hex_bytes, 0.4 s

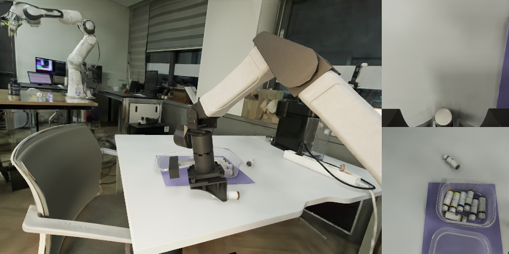R 131 292 503, 24 97 3, -8 -1 100, 37. Camera 307, 2 20 98, 99 -12 0

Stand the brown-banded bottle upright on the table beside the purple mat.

800800800800800800C87
